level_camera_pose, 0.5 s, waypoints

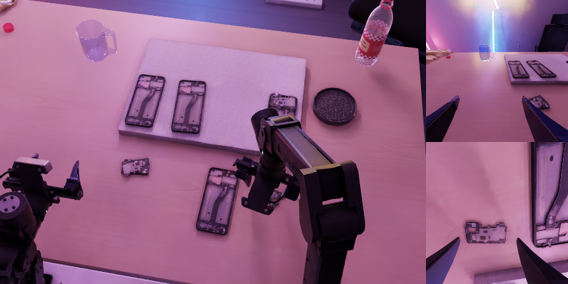R 128 1036 523, -1 100 -1, -91 0 41, 80. L -351 935 542, 17 12 98, 98 2 -17, 88. Camera 1066, 0 84 54, 100 0 0
R532759381499600499409500541080 L412734385517512598598502483088

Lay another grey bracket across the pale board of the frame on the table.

R533765381499600498409500542055
